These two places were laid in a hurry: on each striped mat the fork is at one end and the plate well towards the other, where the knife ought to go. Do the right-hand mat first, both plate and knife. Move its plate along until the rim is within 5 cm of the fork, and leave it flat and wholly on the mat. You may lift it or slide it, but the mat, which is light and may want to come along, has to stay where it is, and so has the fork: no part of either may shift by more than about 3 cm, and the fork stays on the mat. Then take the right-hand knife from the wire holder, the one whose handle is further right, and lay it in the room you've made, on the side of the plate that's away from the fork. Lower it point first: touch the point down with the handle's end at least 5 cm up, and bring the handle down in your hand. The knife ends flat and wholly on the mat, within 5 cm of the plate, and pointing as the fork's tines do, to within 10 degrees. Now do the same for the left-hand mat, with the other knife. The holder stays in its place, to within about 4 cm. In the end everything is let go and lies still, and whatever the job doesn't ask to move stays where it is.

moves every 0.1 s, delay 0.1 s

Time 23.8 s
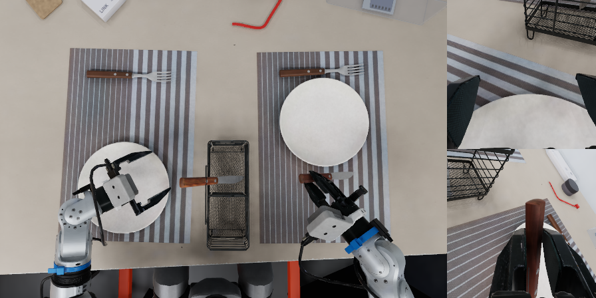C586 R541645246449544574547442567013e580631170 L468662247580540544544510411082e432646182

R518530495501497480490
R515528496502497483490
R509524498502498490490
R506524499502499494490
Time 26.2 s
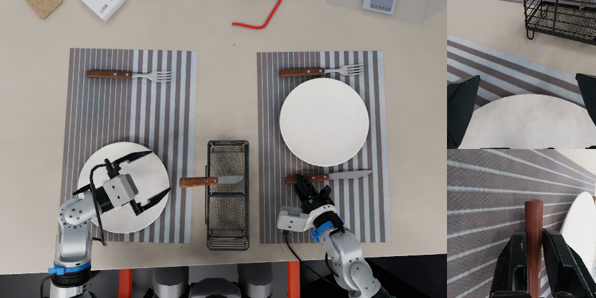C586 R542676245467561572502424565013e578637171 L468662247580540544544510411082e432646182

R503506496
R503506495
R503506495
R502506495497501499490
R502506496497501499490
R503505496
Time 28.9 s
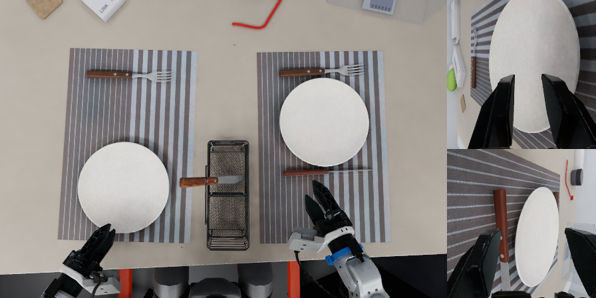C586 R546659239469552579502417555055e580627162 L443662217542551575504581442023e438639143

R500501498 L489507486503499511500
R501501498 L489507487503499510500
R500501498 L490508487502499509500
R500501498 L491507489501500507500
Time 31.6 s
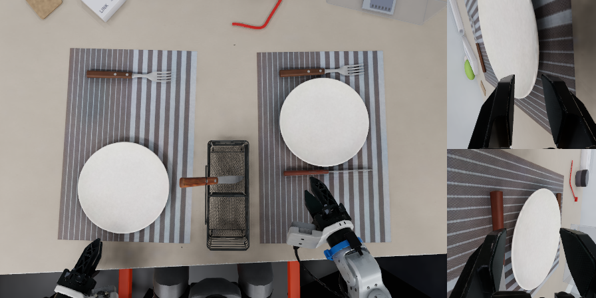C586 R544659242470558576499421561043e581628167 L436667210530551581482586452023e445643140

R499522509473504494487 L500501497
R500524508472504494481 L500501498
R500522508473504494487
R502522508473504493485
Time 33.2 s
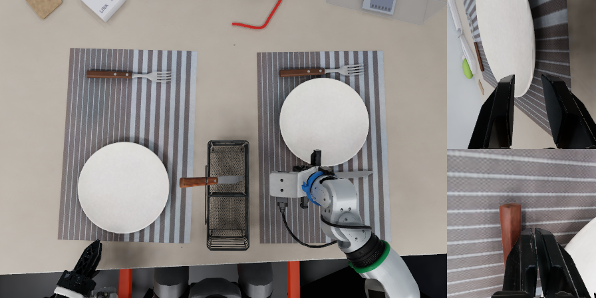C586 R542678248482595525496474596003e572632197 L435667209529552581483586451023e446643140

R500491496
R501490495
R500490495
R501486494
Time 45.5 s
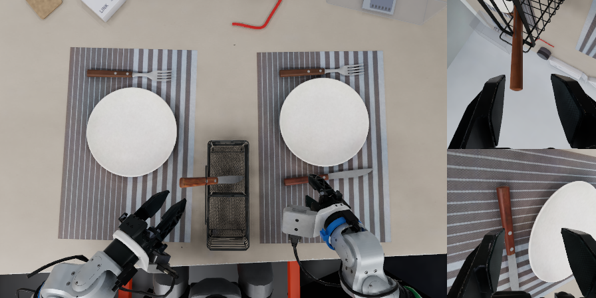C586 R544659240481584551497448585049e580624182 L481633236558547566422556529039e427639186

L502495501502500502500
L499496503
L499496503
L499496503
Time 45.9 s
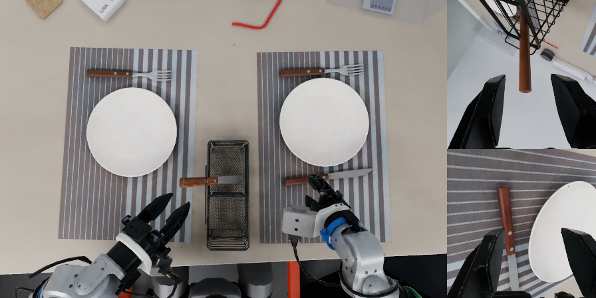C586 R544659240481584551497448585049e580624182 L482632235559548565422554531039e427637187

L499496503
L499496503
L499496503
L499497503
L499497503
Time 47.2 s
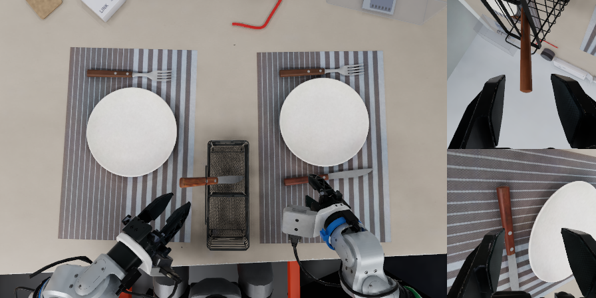C586 R544659240481584551497448585049e580624182 L483632235559548565422554531039e427637188

L498497503
L500498505
L502499508
L506503514503497500500
L508506518503496499500
L510507521504495499495
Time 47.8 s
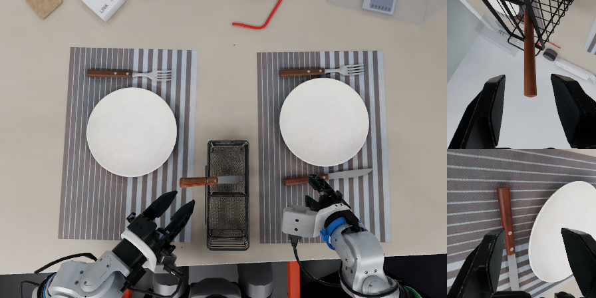C586 R544659240481584551497448585049e580624182 L485633237559547566422554532039e428639189

L510508521503495500494
L508505518503496500495
L504504514502496501500
L501501509502497501467
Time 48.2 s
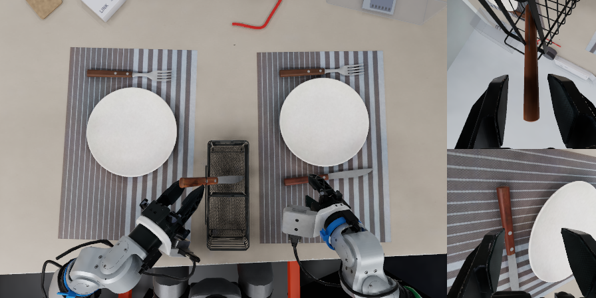C586 R544659240481584551497448585049e580624182 L489636242557545569422555529033e433642193

L500498506502498501467e505504504
L498497505502499501482
L499496504503499500489
L498496504503499500489
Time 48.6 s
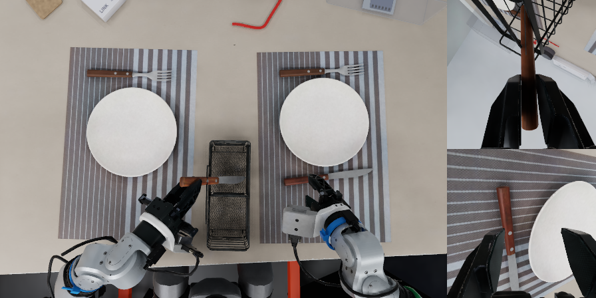C586 R544659240481584551497448585049e580624182 L489637243556545569421555528012e434643194

L499496503502499500489
L495490503502499499490
L491484503
L483469502502499496490
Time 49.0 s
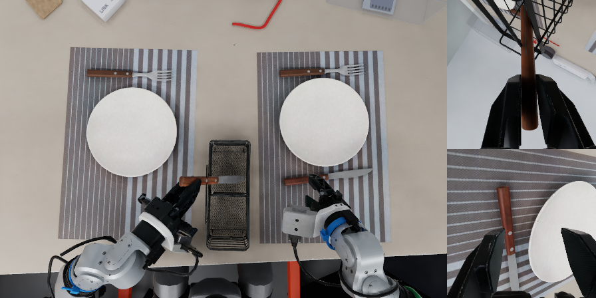C586 R544659240481584551497448585049e580624182 L489636244556545569421555529012e434643194

L478459502502499494490
L476450501503499492490
L477447501503499491490
L478447501502499490490
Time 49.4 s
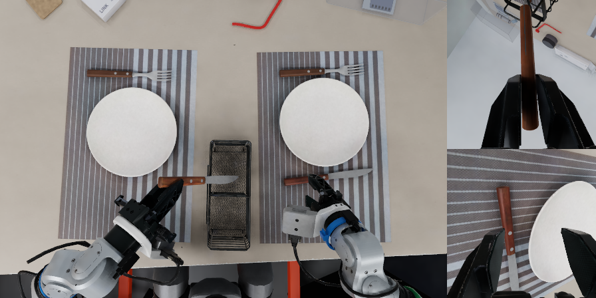C586 R544659240481584551497448585049e580624182 L482624244558541570424559529012e429635194

L479447501502499490490
L483458500502500492490
L487467500502500494490
L493481501501500497490
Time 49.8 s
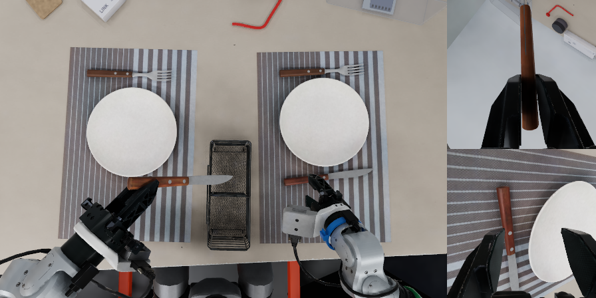C586 R544659240481584551497448585049e580624182 L476610244562535570430566529012e425626194

L496488501
L497494501
L498496501
L498495501
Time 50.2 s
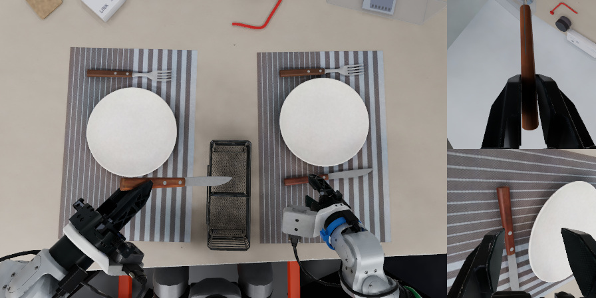C586 R544659240481584551497448585049e580624182 L475607244563534569432567529012e425625194

L498495501
L498495502
L498495502
L497495502
L497495502
L497495502
L498495501
L498495501
L490494502500497498490
L482494504498496496490
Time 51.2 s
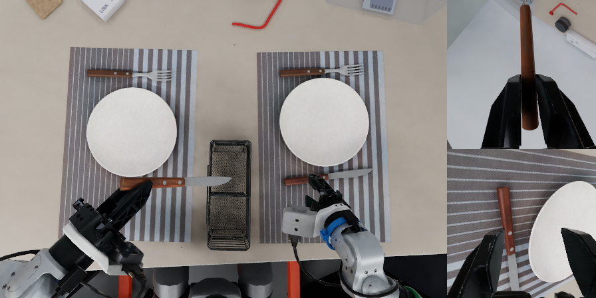C586 R544659240481584551497448585049e580624182 L475607244563535569431567529012e425624194

L469494505494494493490
L461494506491493491490
L466494505493494492490
L467498504492494492490
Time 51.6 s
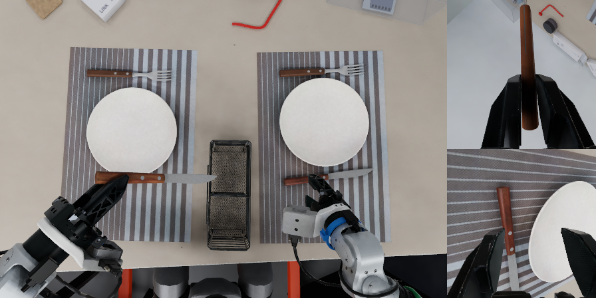C586 R544659240481584551497448585049e580624182 L465608246561538569435574516012e424624192

L465505503489493491490
L473503502492494494490
L476507501492493494490
L476513500490492494490
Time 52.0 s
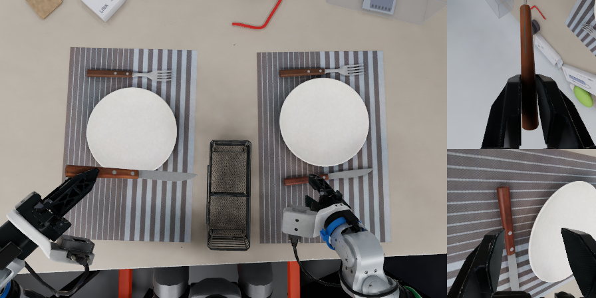C586 R544659240481584551497448585049e580624182 L455611248559543568441581501012e423623189

L473523499486490493490
L476526498485490493490
L480529496486489494490
L482529494487489495490e498504483
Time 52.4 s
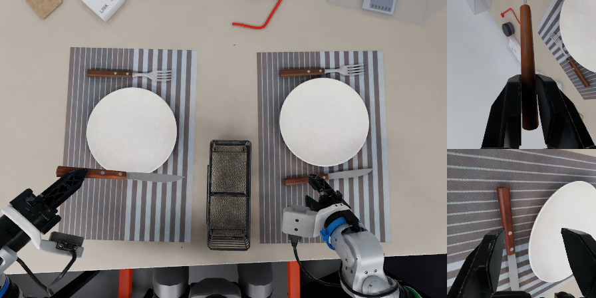C586 R544659240481584551497448585049e580624182 L446622247555553565448582477012e422625185

L489518496492492497490e498500486
L491517496493493499490
L491520495492492498490
L491519495493492499490
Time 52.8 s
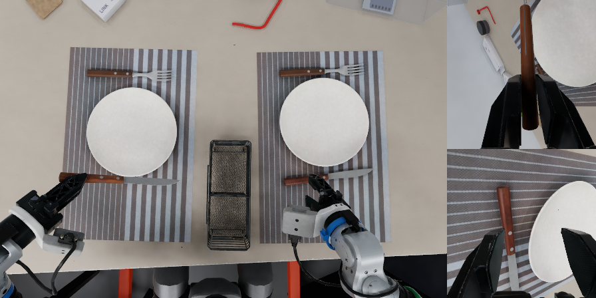C586 R544659240481584551497448585049e580624182 L442633244551561561455579459012e421628180

L491521493492491500490
L491525491491491500490
L492523491492492500490
L492523491492491500490e501503486
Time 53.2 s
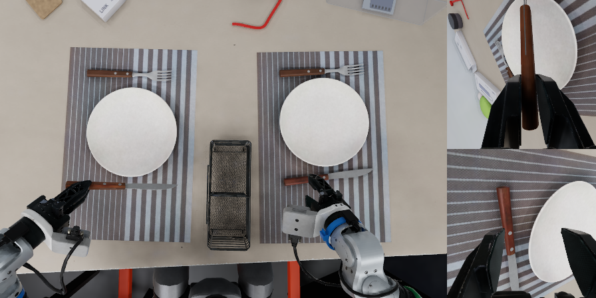C586 R544659240481584551497448585049e580624182 L440644241547568557462573444012e422631175

L491526489491490501490e501502485
L493521492493492501490
L496517497497495501490
L496519498498497501490
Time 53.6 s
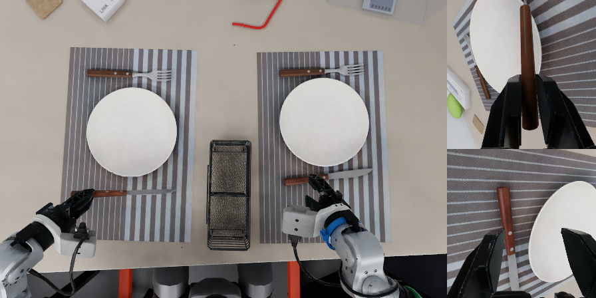C586 R544659240481584551497448585049e580624182 L437653236541574553468566432012e423633170

L496522498499497501490
L496520501501497501490
L494520502503496498490
L491521502504494496490
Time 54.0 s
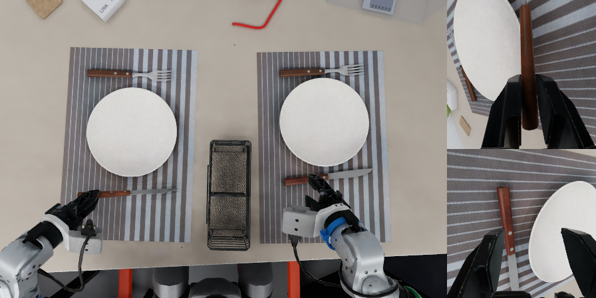C586 R544659240481584551497448585049e580624182 L437661236541574553473566430012e424637169

L490523501503494493490
L491522501502496492490
L492518501501498493490
L494515500500499494490
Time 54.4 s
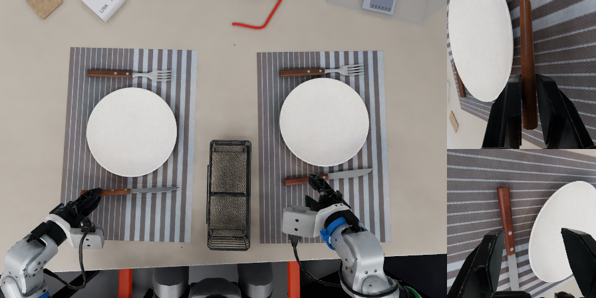C586 R544659240481584551497448585049e580624182 L435668236545567559485570431012e427641169

L495514500500499495490
L496512500500499496490
L497510500500499497490
L497508499
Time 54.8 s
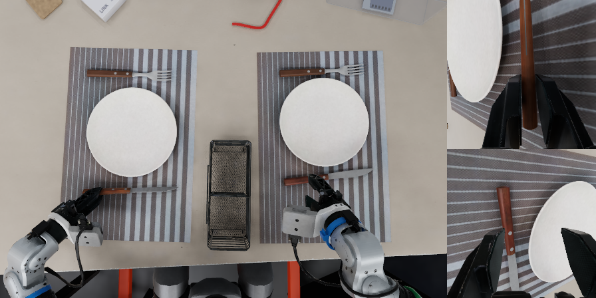C586 R544659240481584551497448585049e580624182 L434673236550563560492572431011e428643171

L498508500499500499490
L498508500499500499490
L498508500
L498507499500500499490
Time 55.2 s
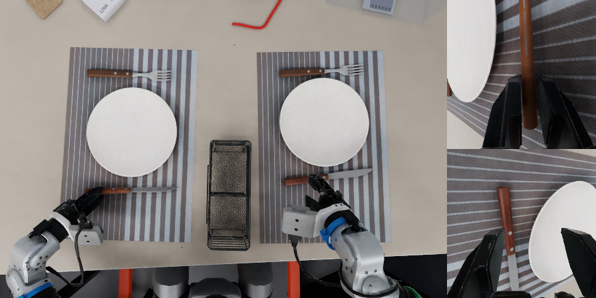C586 R544659240481584551497448585049e580624182 L434675236551561560495572431011e428643172

L498505499
L499505498
L499505498497500502490
L499505498497501502490
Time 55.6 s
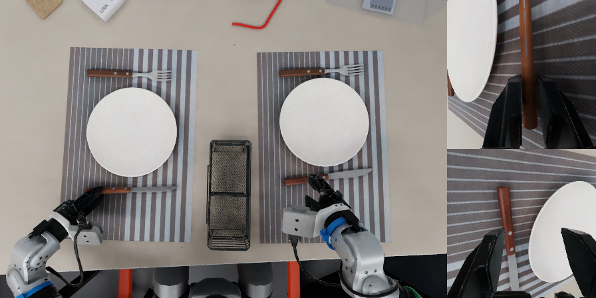C586 R544659240481584551497448585049e580624182 L433675237552559562496574433011e428643173

L499505499497501502490
L499505498
L499504498498500502490
L499504498498500502490
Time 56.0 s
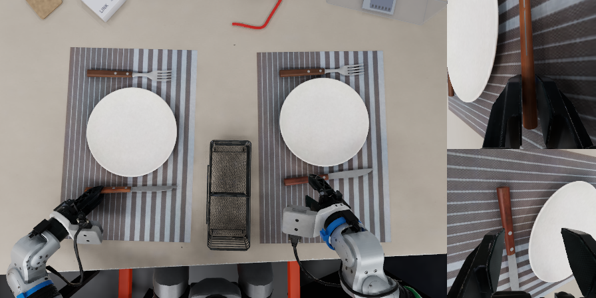C586 R544659240481584551497448585049e580624182 L434675237553559562497574433011e428644173

L499504498498500502490
L499504498497501502490
L499504498497501502490
L499504498497501502490
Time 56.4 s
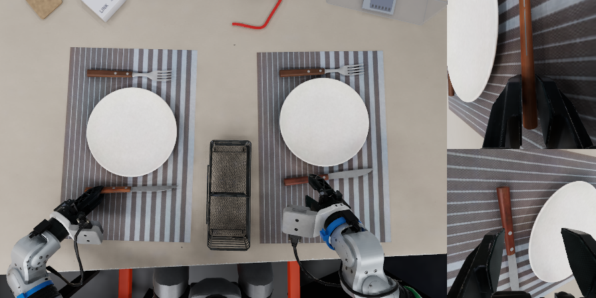C586 R544659240481584551497448585049e580624182 L434675237552559562497574433011e428644173

L498505497497500502490
L498505497497500502490
L499504498498500502514
L499504498498501502505
L499504497497501502500
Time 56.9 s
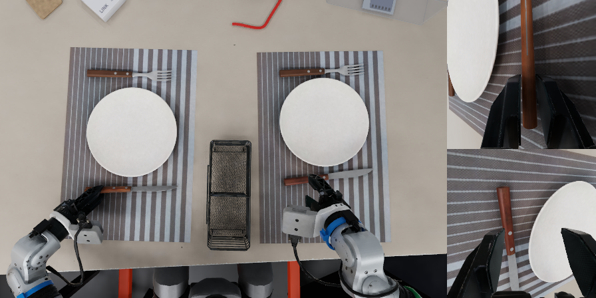C586 R544659240481584551497448585049e580624182 L434675237552558562497574433015e428644173

L498507496496501502500
L498506497497500502500
L498506497497500502500
L499505497497500502500
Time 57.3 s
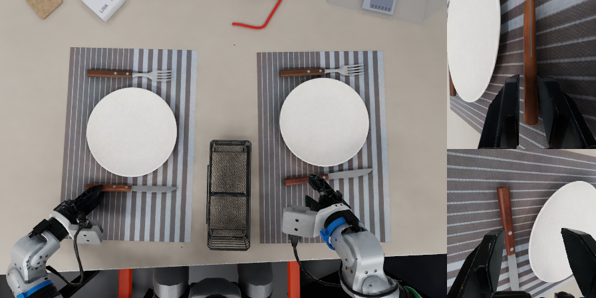C586 R544659240481584551497448585049e580624182 L434675237553558562497574433015e428644173

L498505495497500502500
L498505494497501502500
L498503492497501502500
L497503489497501502500
